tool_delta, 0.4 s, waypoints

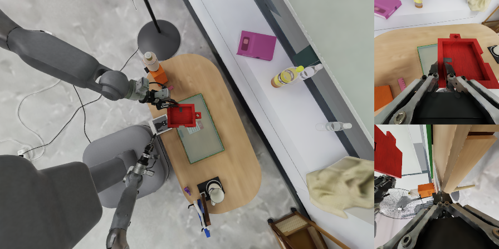R -202 834 -10, 36 16 92, -6 99 -15, 5. L -52 662 143, 69 72 -7, 6 -15 -99, 14. Camera 841, 0 100 6, 100 0 0

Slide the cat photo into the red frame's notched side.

R497478489499500500495 L500500500500500500486
